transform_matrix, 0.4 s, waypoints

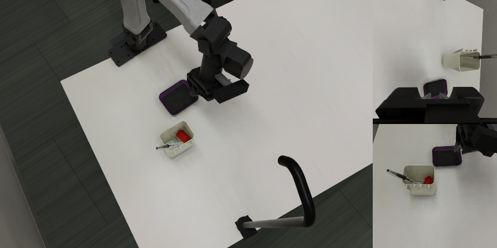R 282 29 107, 27 -33 -90, -10 -94 32, 24. Camera 569 -225 1041, -23 18 -96, 59 81 1
matrix: 0.958 -0.099 0.270 0.282 -0.004 -0.944 -0.330 0.029 0.288 0.315 -0.904 0.107; gripper: 0.024

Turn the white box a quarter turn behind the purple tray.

matrix: 0.938 -0.056 0.341 0.348 -0.030 -0.996 -0.079 -0.035 0.344 0.064 -0.937 0.161; gripper: 0.033
